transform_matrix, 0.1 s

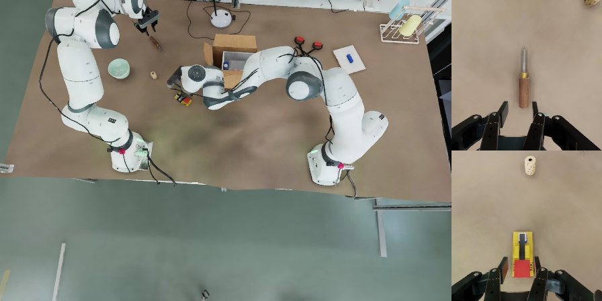R 282 250 65, 20 34 -92, 86 -50 0, 46. L 670 487 86, 0 0 -100, -68 73 0, 42. Camera -317 -10 1201, 26 1 -97, 6 -100 1
right matrix: 0.463 0.864 0.197 0.282 0.796 -0.503 0.337 0.250 0.390 0.001 -0.921 0.065; gripper: 0.046
left matrix: -0.729 -0.685 -0.003 0.670 -0.685 0.729 0.001 0.487 0.002 0.003 -1.000 0.086; gripper: 0.042

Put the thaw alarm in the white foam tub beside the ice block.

right matrix: 0.469 0.861 0.198 0.283 0.793 -0.509 0.335 0.254 0.390 0.000 -0.921 0.060
left matrix: -0.728 -0.685 -0.004 0.669 -0.685 0.728 0.002 0.487 0.002 0.004 -1.000 0.086
